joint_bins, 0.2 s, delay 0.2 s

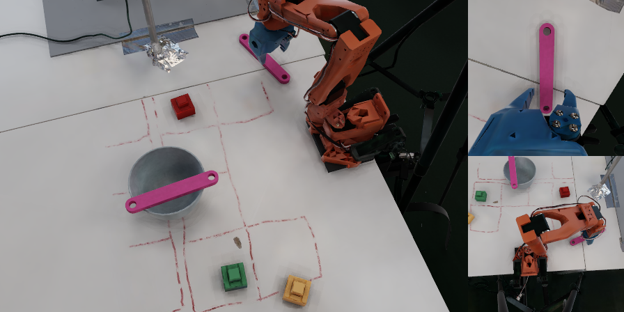R joints 72 -8 33 60 -84, 42 -179 32, 0 -12 -99, -93 -36 4, 37. Camera 256 298 659, -13 -44 -89, -96 29 0

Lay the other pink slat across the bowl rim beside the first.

128 133 133 119 128 83
